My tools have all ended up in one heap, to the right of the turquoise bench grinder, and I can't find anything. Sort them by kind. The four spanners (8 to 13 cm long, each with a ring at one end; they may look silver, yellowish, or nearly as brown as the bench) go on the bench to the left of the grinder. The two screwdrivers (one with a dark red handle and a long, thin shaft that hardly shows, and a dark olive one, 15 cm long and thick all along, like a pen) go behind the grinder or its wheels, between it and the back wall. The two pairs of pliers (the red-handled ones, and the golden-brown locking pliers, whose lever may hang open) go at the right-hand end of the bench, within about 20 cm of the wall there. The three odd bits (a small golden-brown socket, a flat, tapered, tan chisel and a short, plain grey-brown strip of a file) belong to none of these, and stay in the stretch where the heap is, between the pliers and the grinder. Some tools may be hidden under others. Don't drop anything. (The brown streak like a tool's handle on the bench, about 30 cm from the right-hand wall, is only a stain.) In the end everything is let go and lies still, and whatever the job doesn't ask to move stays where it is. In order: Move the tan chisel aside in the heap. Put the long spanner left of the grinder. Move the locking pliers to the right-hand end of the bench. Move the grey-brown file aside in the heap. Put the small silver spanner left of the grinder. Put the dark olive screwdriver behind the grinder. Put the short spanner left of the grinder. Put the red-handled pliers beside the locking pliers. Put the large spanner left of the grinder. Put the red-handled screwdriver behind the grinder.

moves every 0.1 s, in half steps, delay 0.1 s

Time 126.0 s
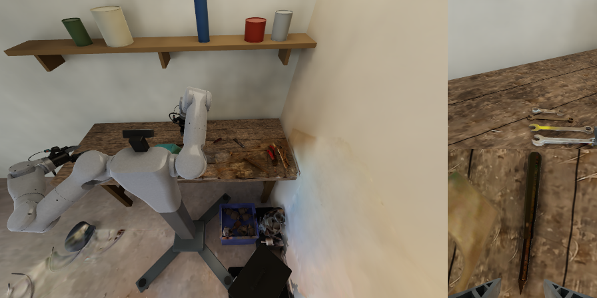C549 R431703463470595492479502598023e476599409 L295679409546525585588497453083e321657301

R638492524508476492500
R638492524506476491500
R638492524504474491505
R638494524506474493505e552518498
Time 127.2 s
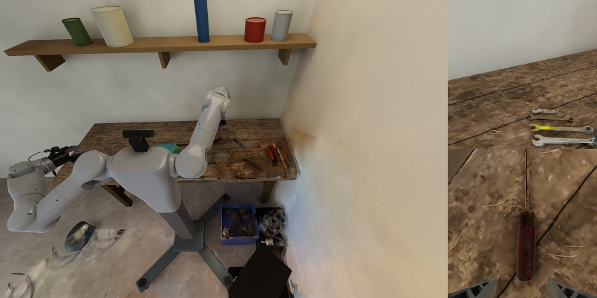C549 R489701472486598490440499580027e494606409 L295679409546525585588497453083e321657301

R499520498
R496538499
R493564494496500501500
R491580494
R491582494
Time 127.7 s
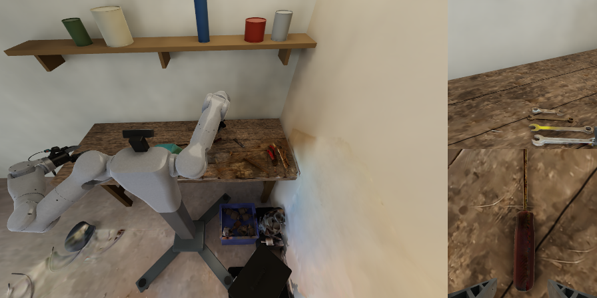C549 R489711472485598490440499580027e493611411 L295679409546525585588497453083e321657301

R489574493
R489562493
R489556493
R493532494
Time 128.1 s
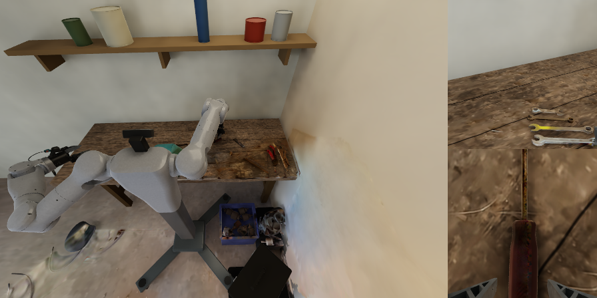C549 R487724471485598489440499580027e492617414 L295679409546525585588497453083e321657301

R497512497
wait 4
R498504500
R499508498
R499510498
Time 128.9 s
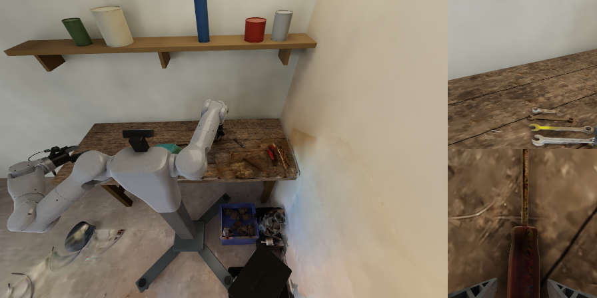C549 R486726471485598489440500580027e491619414 L295679409546525585588497453083e321657301

R498508500
R499508498
R498508500
R498510500
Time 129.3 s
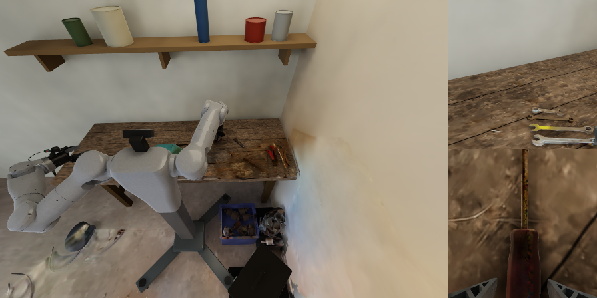C549 R486728471485598489440500580027e491620415 L295679409546525585588497453083e321657301

R499510498
R500508500
R498508500
R499510498
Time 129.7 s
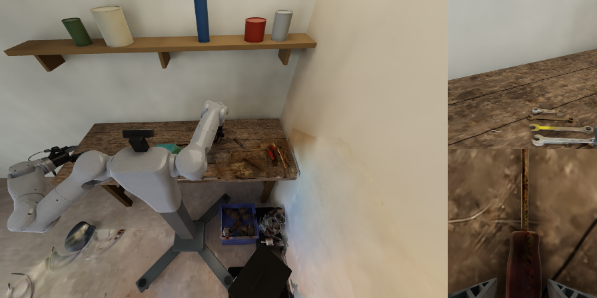C549 R486730470485598489440500580027e491621415 L295679409546525585588497453083e321657301

R498508500
R500506500
R500502500
hold
